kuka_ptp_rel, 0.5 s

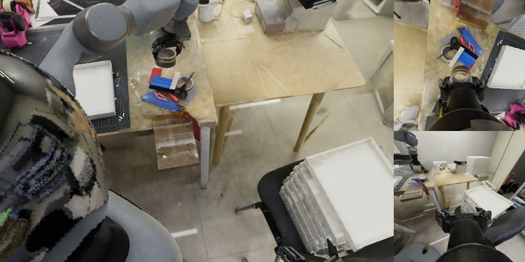R joints -121 72 70 136 19 -29 -39, 306 -319 144, 80 26 -54, 33 -94 3, 102. L joints 157 73 -70 -26 -21 -27 71, 679 370 91, 0 28 -96, -79 58 17, 82. Camera 9 -168 950, 45 26 -86, 51 -86 0

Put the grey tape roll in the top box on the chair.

R: PTP_REL {A1 -0.37, A2 -4.35, A3 -7.40, A4 0.09, A5 -6.00, A6 11.53, A7 3.84}
L: PTP_REL {A1 0.49, A2 0.30, A3 -7.19, A4 4.08, A5 -11.39, A6 1.44, A7 12.19}
L: GRIP(40.6)
